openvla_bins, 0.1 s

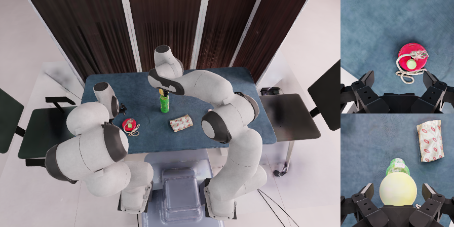R -38 -149 1143, 0 50 87, 17 86 -49, 85. L -331 33 1131, 0 50 87, 69 -62 36, 85. Camera 1162, 0 -49 -87

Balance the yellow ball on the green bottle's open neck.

128 127 125 128 128 128 255 128 128 128 128 128 128 255
